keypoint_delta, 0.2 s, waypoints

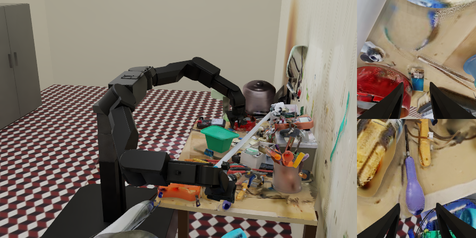R 179 776 1244, 35 83 43, 88 -14 -45, 53. L 321 773 2005, 1 96 27, -95 9 -29, 38. Base. Camera 818, 0 34 94, 100 0 0

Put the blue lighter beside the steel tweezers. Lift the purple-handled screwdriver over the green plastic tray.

R502512506489504499498504498 L501508503495500499504499502 B500500500
